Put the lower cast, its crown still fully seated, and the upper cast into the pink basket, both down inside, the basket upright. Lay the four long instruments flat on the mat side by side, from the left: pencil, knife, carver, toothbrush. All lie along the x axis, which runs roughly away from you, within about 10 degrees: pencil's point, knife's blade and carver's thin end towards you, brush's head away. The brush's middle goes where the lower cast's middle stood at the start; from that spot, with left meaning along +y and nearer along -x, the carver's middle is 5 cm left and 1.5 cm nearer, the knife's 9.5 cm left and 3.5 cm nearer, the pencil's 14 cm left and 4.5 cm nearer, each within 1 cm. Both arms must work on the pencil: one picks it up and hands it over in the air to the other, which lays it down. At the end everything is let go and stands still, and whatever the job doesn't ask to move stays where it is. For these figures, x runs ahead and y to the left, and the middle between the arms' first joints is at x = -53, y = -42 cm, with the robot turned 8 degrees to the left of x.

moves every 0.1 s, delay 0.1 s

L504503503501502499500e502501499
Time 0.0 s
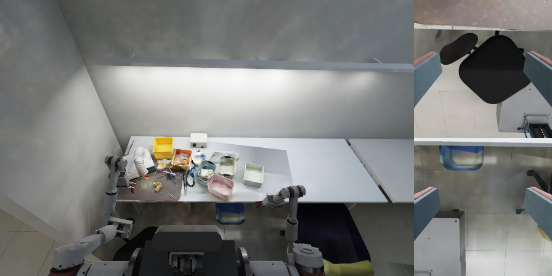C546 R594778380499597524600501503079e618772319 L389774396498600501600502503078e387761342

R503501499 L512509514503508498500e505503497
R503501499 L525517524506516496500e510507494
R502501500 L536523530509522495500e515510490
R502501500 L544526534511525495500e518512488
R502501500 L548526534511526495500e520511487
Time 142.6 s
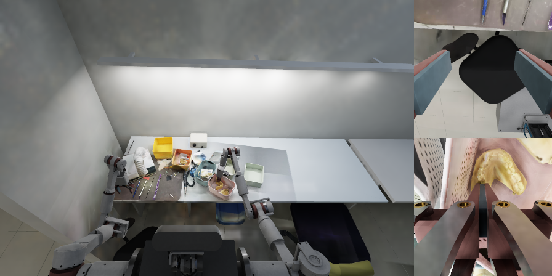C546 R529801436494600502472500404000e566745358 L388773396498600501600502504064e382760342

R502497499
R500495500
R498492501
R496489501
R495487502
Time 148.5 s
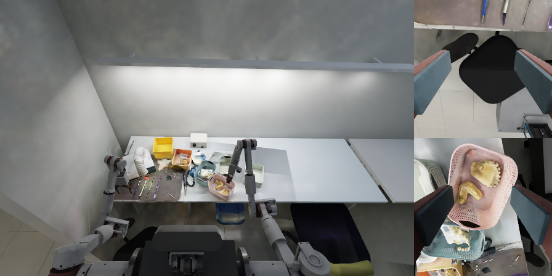C546 R543764418494600502471500404058e571744359 L388773396498600501600502504064e382760342

done
